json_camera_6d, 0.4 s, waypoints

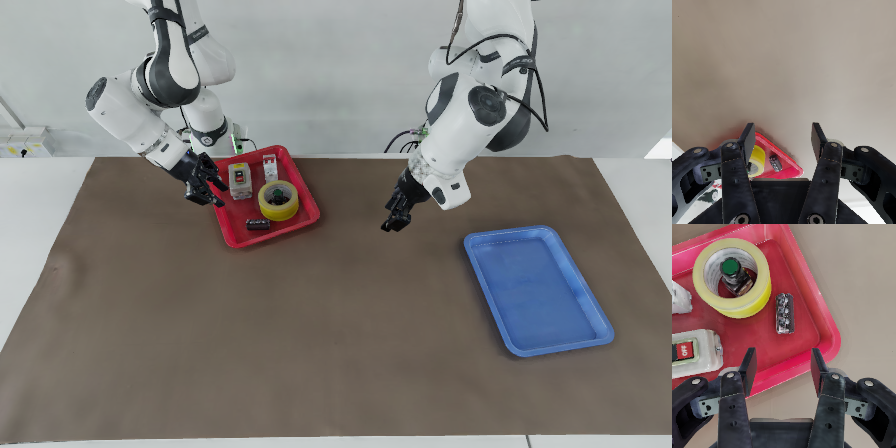R -288 -71 979, 49 51 70, 1 80 -59, 51. L 117 -15 873, -34 49 80, -23 79 -57, 57. Camera 889, 2 -59 -81
{"right": {"position": [-0.288, -0.071, 0.979], "rotation": [0.871, -0.302, -0.387, 0.014, 0.804, -0.595], "gripper": 0.051}, "left": {"position": [0.117, -0.015, 0.873], "rotation": [0.911, 0.381, 0.158, -0.228, 0.786, -0.575], "gripper": 0.057}}

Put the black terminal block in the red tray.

{"right": {"position": [-0.286, -0.067, 0.980], "rotation": [0.876, -0.293, -0.384, 0.014, 0.809, -0.587], "gripper": 0.050}, "left": {"position": [0.117, -0.015, 0.873], "rotation": [0.911, 0.381, 0.159, -0.228, 0.786, -0.575], "gripper": 0.058}}
